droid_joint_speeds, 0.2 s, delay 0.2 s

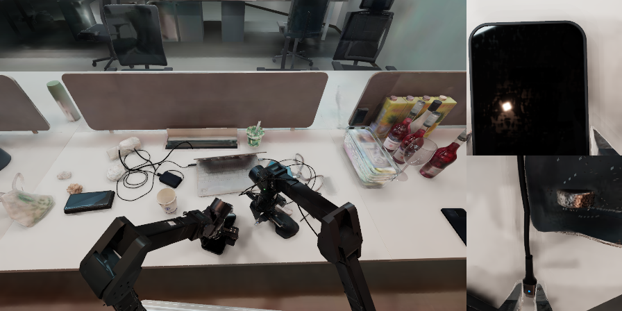R joints 34 136 118 -76 -11 81, 349 -25 39, -18 14 -97, -72 -69 3, 10. L joints -33 98 51 -19 -7 -15, 310 120 16, 38 -12 -92, -28 -96 1, 82. Camera -52 51 815, 69 4 -73, 7 -100 1

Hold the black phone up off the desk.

[0.00, -0.01, 0.00, 0.02, 0.00, 0.18, 1.00, 0.17, -0.16, -0.32, 0.40, 0.42, 0.69, 0.53]
